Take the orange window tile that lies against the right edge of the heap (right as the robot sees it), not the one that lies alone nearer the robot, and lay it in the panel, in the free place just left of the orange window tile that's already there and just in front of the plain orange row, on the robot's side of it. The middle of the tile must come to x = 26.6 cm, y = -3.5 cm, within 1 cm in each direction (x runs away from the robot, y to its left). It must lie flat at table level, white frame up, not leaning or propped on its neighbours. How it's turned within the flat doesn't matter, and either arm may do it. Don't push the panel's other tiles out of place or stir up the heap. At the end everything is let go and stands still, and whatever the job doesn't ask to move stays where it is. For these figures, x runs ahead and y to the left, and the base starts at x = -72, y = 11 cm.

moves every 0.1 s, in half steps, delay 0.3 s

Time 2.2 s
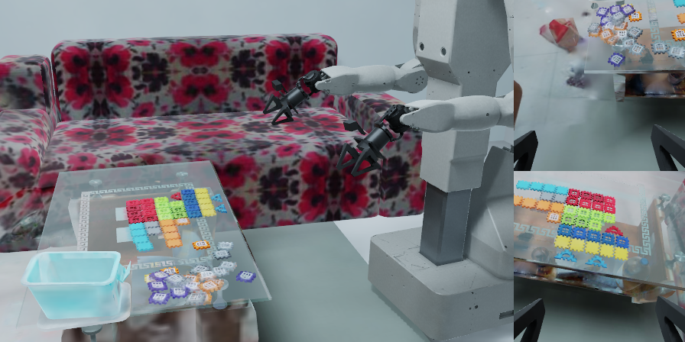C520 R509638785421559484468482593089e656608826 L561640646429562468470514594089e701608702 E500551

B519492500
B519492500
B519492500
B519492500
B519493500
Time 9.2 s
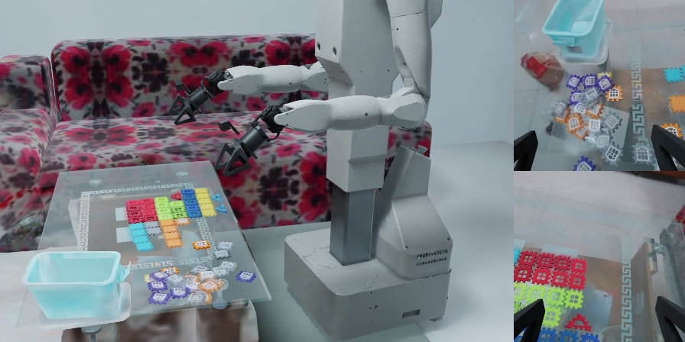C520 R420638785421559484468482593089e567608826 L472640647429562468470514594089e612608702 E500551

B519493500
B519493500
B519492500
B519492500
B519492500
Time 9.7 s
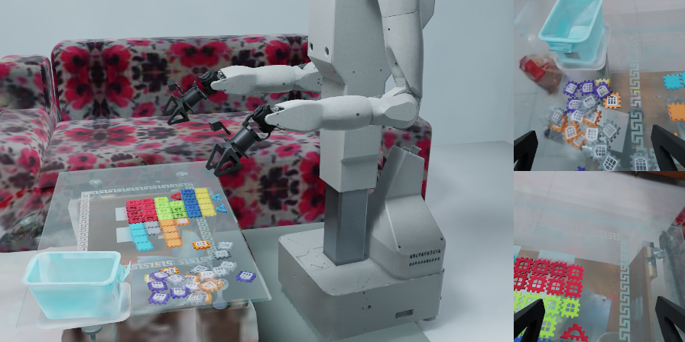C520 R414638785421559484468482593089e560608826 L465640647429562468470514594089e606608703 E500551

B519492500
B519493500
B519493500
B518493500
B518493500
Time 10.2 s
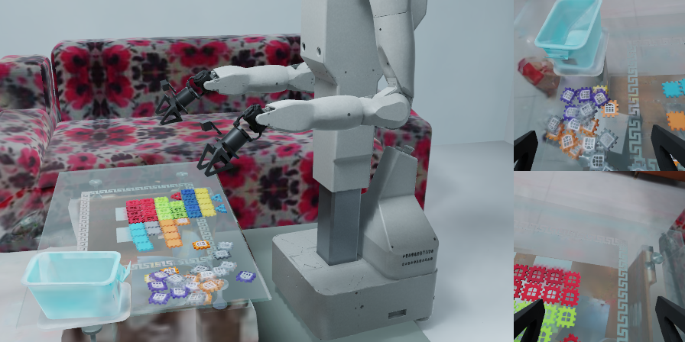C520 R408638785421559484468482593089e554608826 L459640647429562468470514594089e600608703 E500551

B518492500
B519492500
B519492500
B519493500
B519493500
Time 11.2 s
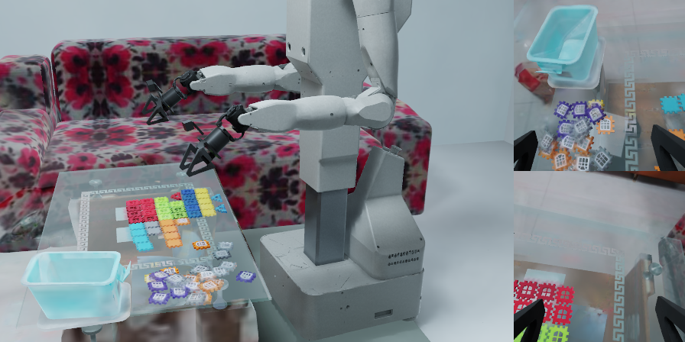C520 R395638785421559484468482593089e541608826 L446640647429562468470514594089e587608703 E500551

B518493500
B518493500
B519493500
B519492500
B519492500
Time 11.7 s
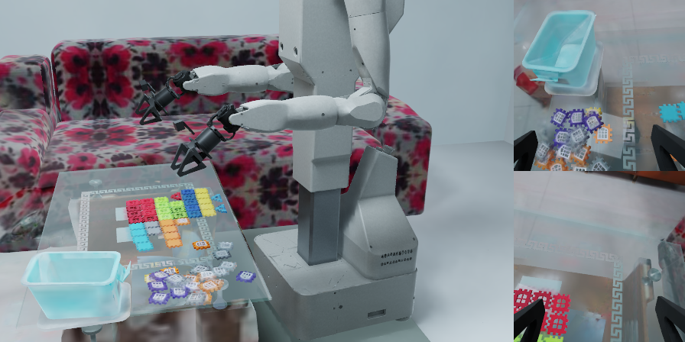C520 R388638785421559484468482593089e535608827 L440640647429562468470514594089e580608703 E500551

B519492500
B519493500
B519493500
B519493500
B519492500
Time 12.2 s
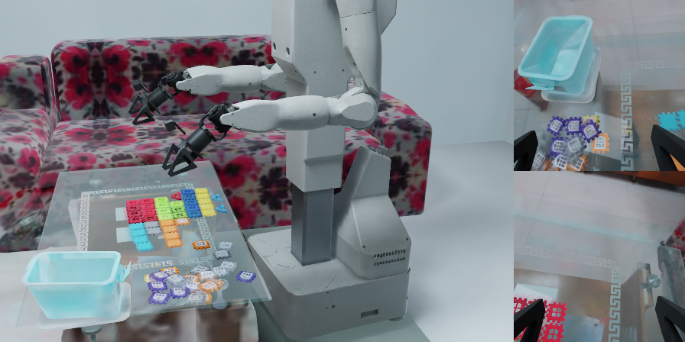C520 R382638786421559484468482593089e528608827 L433640647429562468470514594089e574608703 E500551

B518492500
B518492500
B518493500
B519493500
B519493500
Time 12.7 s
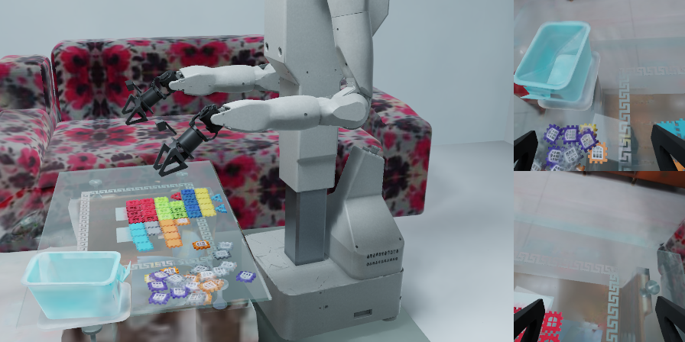C520 R376638786421559484468482593089e522608827 L427640647429562468470514594089e568608703 E500551

B519492500
B519492500
B519492500
B519493500
B519493500
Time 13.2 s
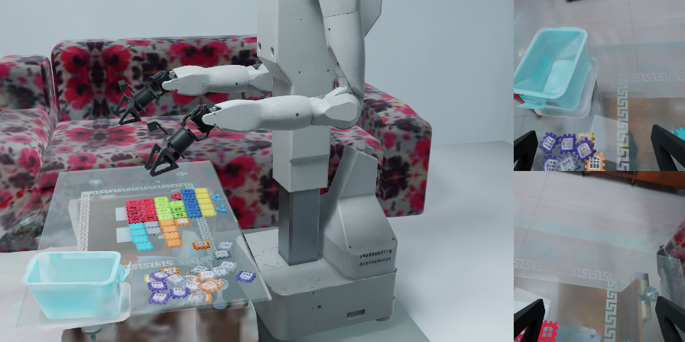C520 R369638786421559484468482593089e516608827 L421640647429562468470514594089e561608703 E500551

B514494500
B509496500
B505498500
hold
hold
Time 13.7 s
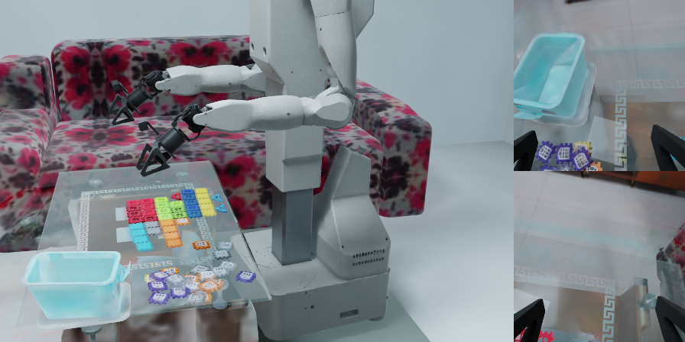C520 R364638786421559484468482593089e511608827 L415640647429562468470514594089e556608703 E500551

hold
hold
L512528490508488495487
L524554481515476488487
L518550492514480490494
L513546500515482493500
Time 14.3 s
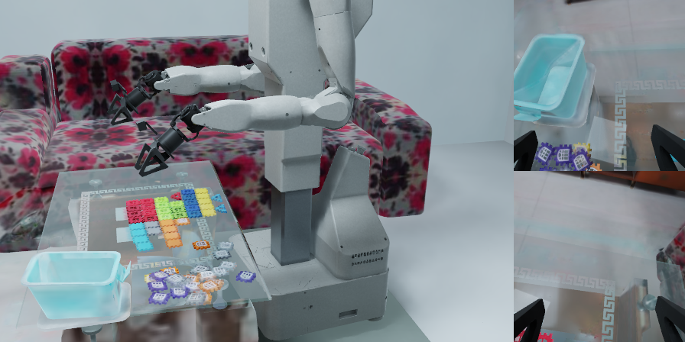C520 R363638786421559484468482593089e510608827 L415640647429563468470514594086e555609704 E500551

L518556492519476490500
L516540486512480491500
L510546495513482492500
L517558493517478489500e465498519
L514544490513480492500e475498506
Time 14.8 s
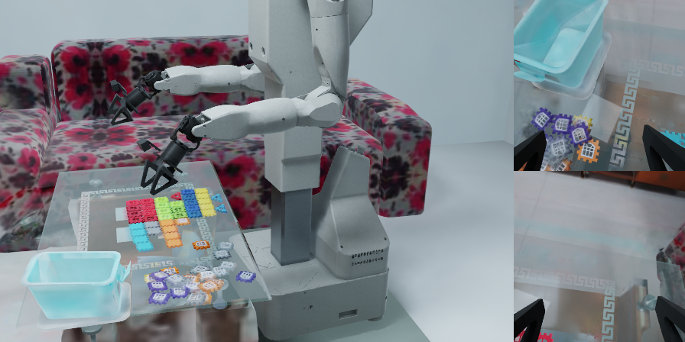C520 R363638786421559484468482593089e510608827 L422653642443573463452507587076e549609712 E500551

L511544493513482492500
L517556487517476489500
L510538484512480491500
L501544504515482493500e467496499
L506558502519478490500e460494494
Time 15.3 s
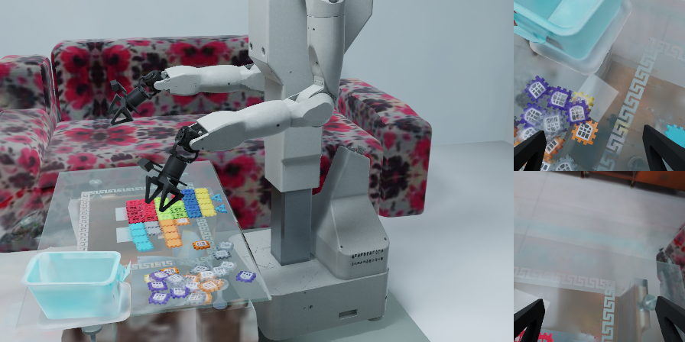C520 R363638786421559484468482593089e510608827 L428667636459583462435502576076e541609716 E500551

L509546493512484491500
L509544488512482491500
L507556492517476489500
L499546502513482492500e467494480
L491544507513482494500e470494470
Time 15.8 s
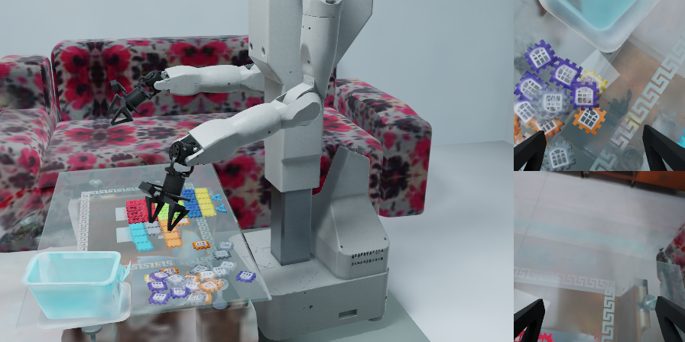C520 R363638786421559484468482593089e510608827 L431679635471590466423500564076e530607717 E500551

L499556497514478490500
L518550479511480487500
L496534494508490496500
L489532502504494499500e494496464
L495538502504494499500e498498459
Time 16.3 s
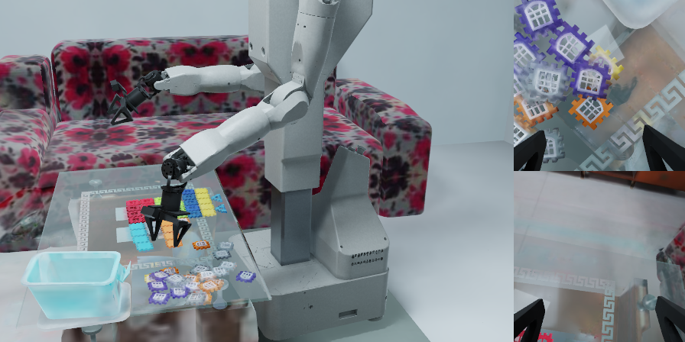C520 R363638786421559484468482593089e510608827 L435695635487596475412501548076e521605713 E500551

L504534495501498496500
L516520480499496496500
L507514488
L498514495
L495512496e504500476
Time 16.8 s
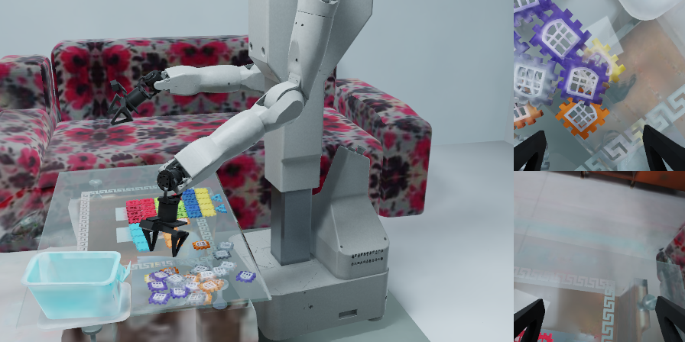C520 R363638786421559484468482593089e510608827 L433702637488597478411499545076e518604707 E500551

L497512497e509500476
L506514489
L509516486
L504514495
L497504497
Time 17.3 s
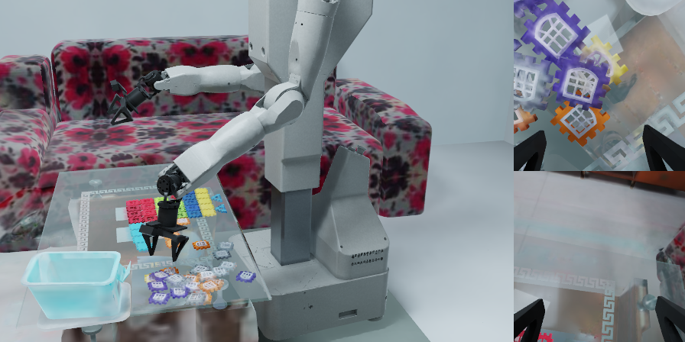C520 R363638786421559484468482593089e510608827 L432705636488597478410499544076e518603704 E500551

L496498499
L496498499
hold
hold
L502512505
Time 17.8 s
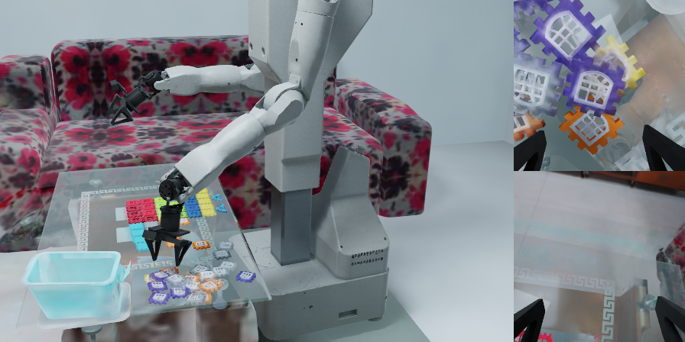C520 R363638786421559484468482593089e510608827 L433707636488597478410499544076e518603702 E500551

L509524512498502499500
L512526513
L510522508
L506520502
L504518499
L501514498e502498484
L498512495e500498481
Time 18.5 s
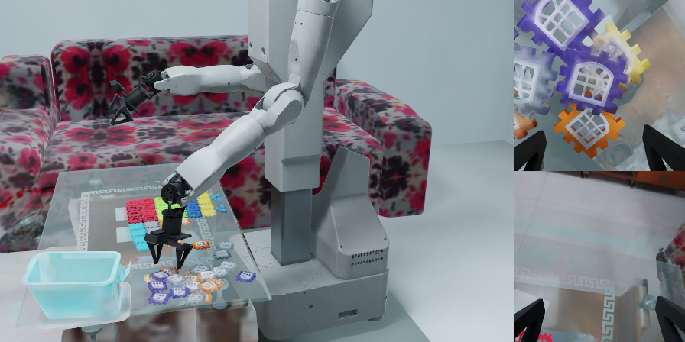C520 R363638786421559484468482593089e510608827 L434713638488597478410499544076e517603702 E500551

L501512492
L505512491
L501508496
hold
hold
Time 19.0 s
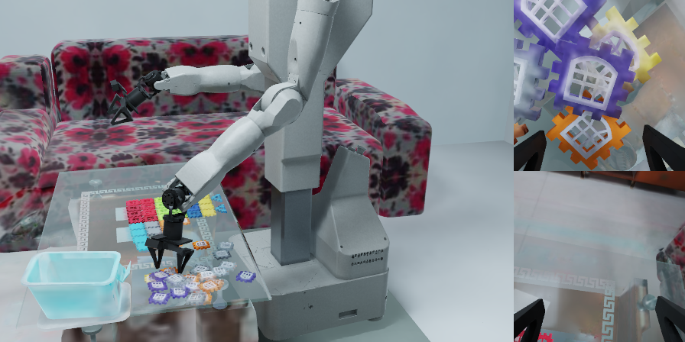C520 R363638786421559484468482593089e510608827 L434716638488597477411500545076e516602699 E500551

hold
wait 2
L501498498499502502495
L501498498499502502495
L504502499500500500490
L502502501501500498490
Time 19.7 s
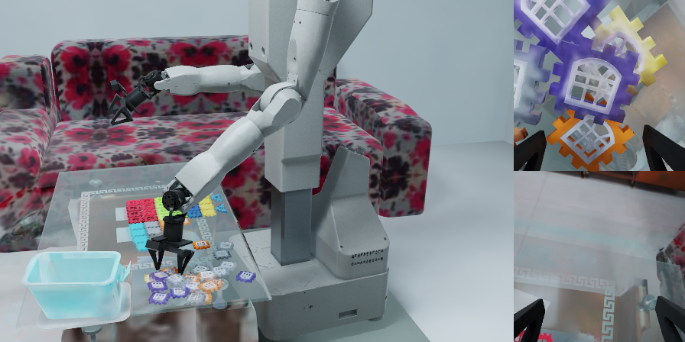C520 R363638786421559484468482593089e510608827 L434716638488597478411499545074e516602699 E500551

L499500502500500500490
L500498500500500500490
L501502503500500500495
L502502501500500500495
L499496502513500500495
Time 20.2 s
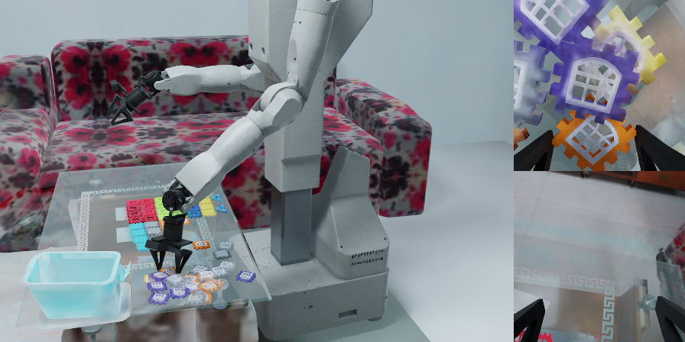C520 R363638786421559484468482593089e510608827 L434716638488597478411499545063e516602698 E500551

L499490502525500501505
L497488501531500503500
L496488494529500502500
L491490501516500502500
L488494510
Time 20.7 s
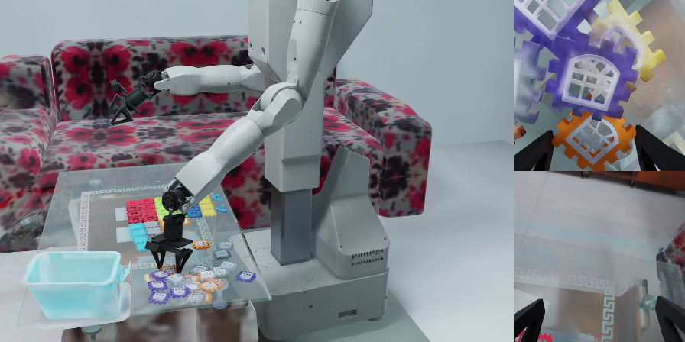C520 R363638786421559484468482593089e510608827 L434716639488599488411495546063e515602697 E500551

L487500523
L485502535
L483500541
L482496538e510506514
L484486532485498501500e527514531
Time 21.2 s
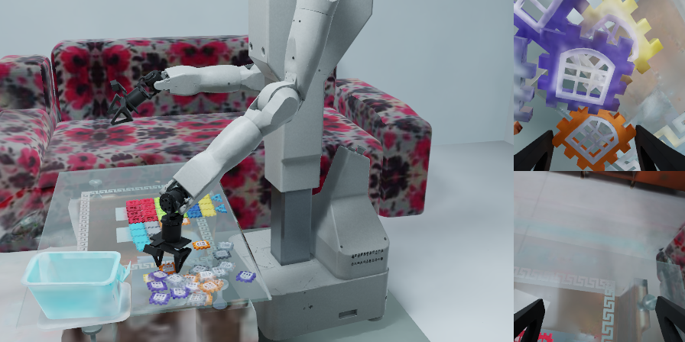C520 R363638786421559484468482593089e510608827 L433714640488599498411490545063e514601695 E500551

L492480529470500500500
L502480530479510499500
L501484551496524501500
L504482555499534502500
L512484555497540501500
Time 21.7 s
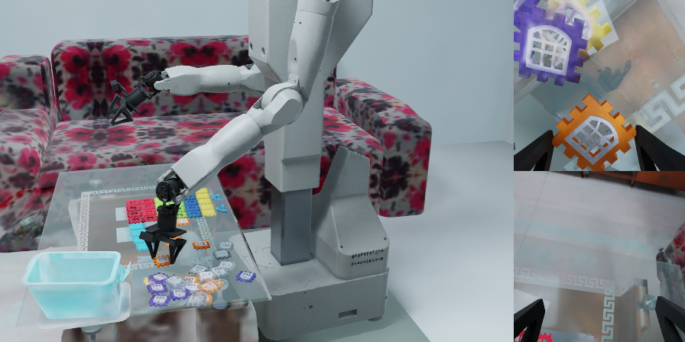C520 R363638786421559484468482593089e510608827 L429710646487598485411495546063e518603701 E500551

L519488558497546501500e579514475
L525490560496550501500e581510459
L529492555496550501500
L528494553496548501500
L524494558496550501500
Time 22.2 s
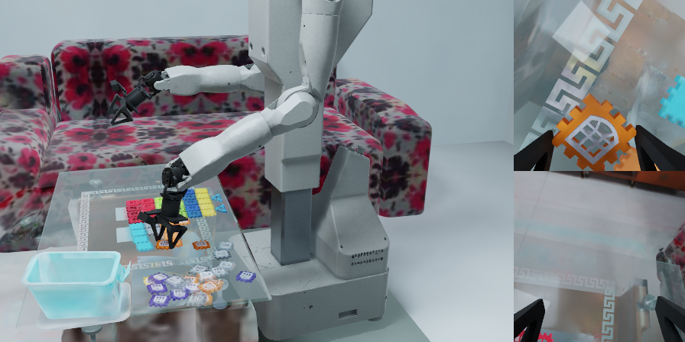C520 R363638786421559484468482593089e510608827 L429706668480598491437494578063e532607702 E500551

L522494563497550501500
L521494561497550503500e534486425
L520496556495550502500e523480419
L520496552495552502500
L509492546494550504500
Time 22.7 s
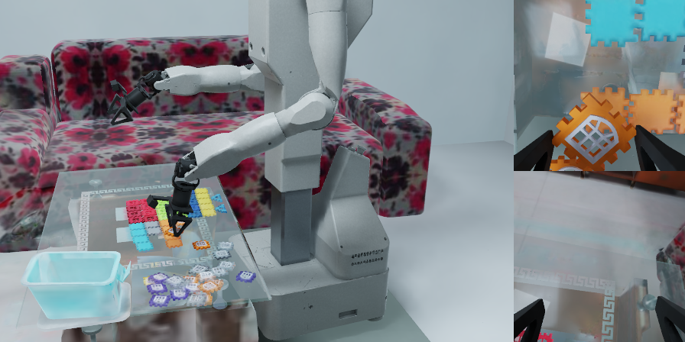C520 R363638786421559484468482593089e510608827 L434705684476597498474496596063e544607692 E500551

L501490549494550504500
L500492558496550505500
L500498558497548503500
L501502556497546503500e458478457
L492510540499528504500e459488477
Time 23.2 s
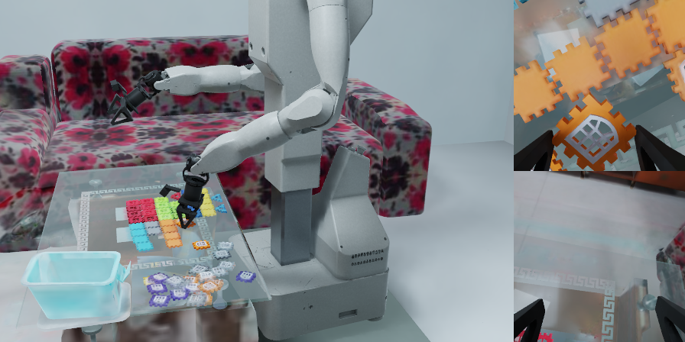C520 R363638786421559484468482593089e510608827 L441706703477597507525499597063e546602676 E500551

L482514519499512504500
L481522500
L493530502
L498520499
L499506504
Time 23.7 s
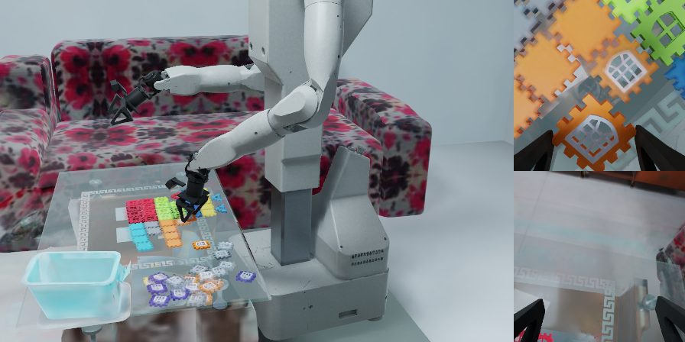C520 R363638786421559484468482593089e510608827 L440708715477596512547500588063e539600672 E500551

L496500505
L496498505
L496498505
L497498503
hold
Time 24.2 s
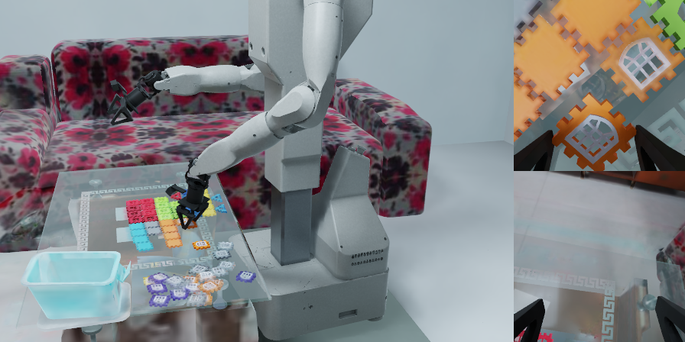C520 R363638786421559484468482593089e510608827 L441713712478597511546501589063e538600673 E500551

hold
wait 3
L499506504500504500500
L496510505500510500500
L490510509500512500500
L490508498497506501500
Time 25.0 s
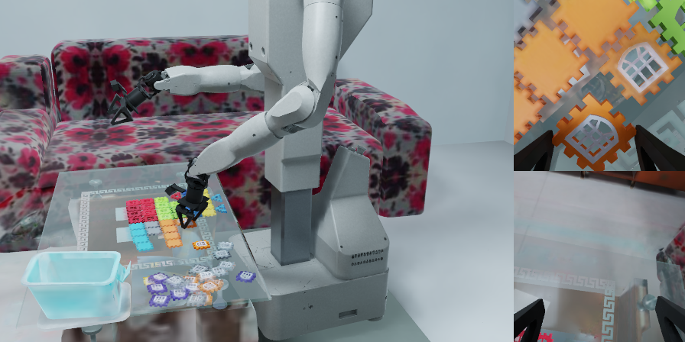C520 R363638786421559484468482593089e510608827 L441712714477597511548501588063e537600673 E500551

L491508495
L498512499
L503512499
L501506498
Le492496493
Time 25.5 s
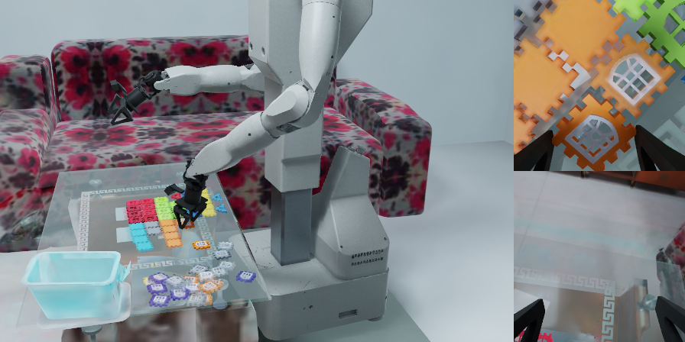C520 R363638786421559484468482593089e510608827 L439715715477597513552501585063e534600674 E500551

Le492496493
L498500495
L499500496
hold
hold
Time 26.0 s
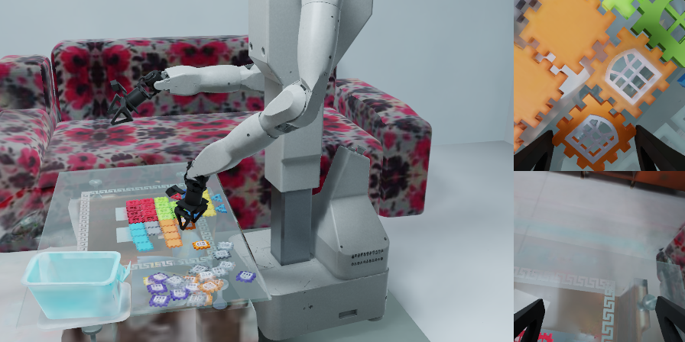C520 R363638786421559484468482593089e510608827 L439715716477597513553501585063e533600674 E500551

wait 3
L501504498
L501508496
L501506496501500498514
L500502500500502500510
L500500500500502500505
hold
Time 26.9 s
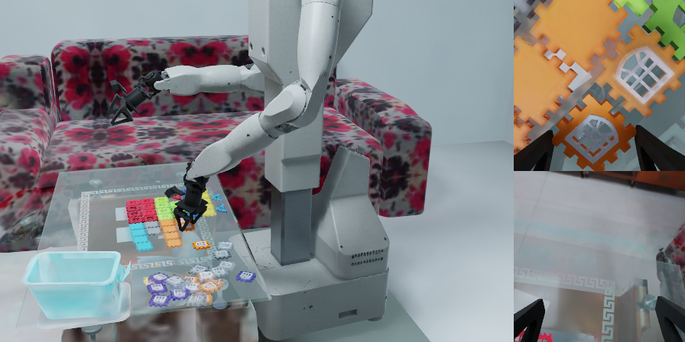C520 R363638786421559484468482593089e510608827 L439716715477597512553502585065e533600674 E500551

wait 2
L500488500
L503476499
L508448496500500500505
L517428489500500500505
L526412475500498500508
L538410467500498500506
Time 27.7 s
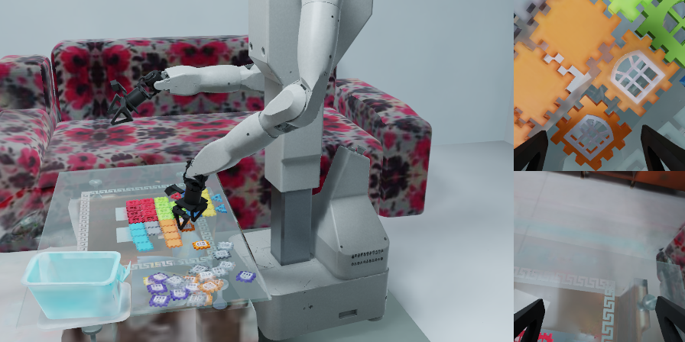C520 R363638786421559484468482593089e510608827 L439711716478597513554501584074e535598671 E500551

L530448477
L517486489e510488478
L508506496e496496492
L502500507
L496498499
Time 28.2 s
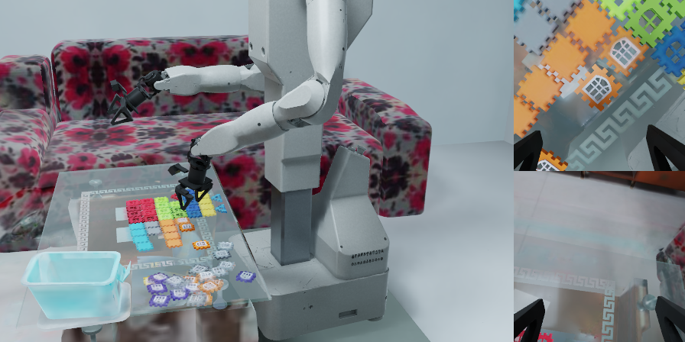C520 R363638786421559484468482593089e510608827 L444695710477596512552502585081e543594660 E500551

L496498499
hold
hold
hold
hold
